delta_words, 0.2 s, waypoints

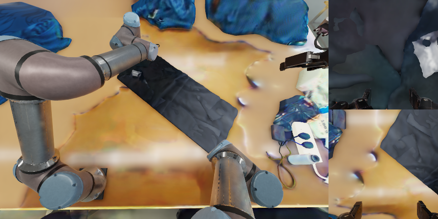R 429 351 299, -1 89 45, -100 -2 1, 88. L -189 722 664, -12 99 10, -68 -1 -73, 65. Camera 759, 0 92 39, 100 0 0

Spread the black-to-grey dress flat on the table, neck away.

L right 12 up 1 near 20 tipnear 2 tipright 2
